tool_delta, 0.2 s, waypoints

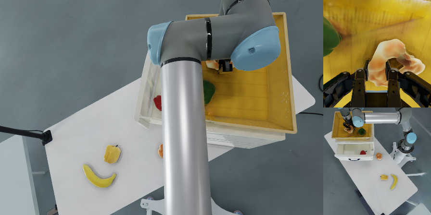R 113 536 319, 0 100 -1, 3 1 100, 33. Camera 890, -16 93 32, 99 17 0

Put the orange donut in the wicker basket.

R499500502500500500524
